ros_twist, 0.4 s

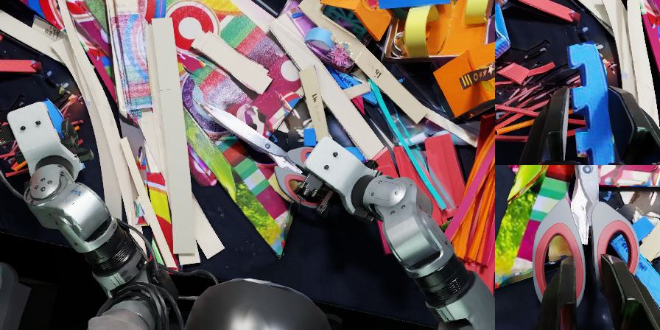R 284 -29 53, 20 60 -77, 92 -38 -6, 18. L 268 350 53, 66 38 -65, 53 -84 5, 28. Camera 105 26 953, 19 5 -98, 23 -97 0

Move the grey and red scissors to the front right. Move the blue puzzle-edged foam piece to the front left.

right_twist: {linear: {x: -0.108, y: -0.064, z: -0.008}, angular: {x: -0.01, y: 0.00, z: -0.03}}
right_gripper: {position: 0.000}
left_twist: {linear: {x: -0.091, y: -0.055, z: -0.020}, angular: {x: 0.05, y: 0.11, z: -0.47}}
left_gripper: {position: 0.000}
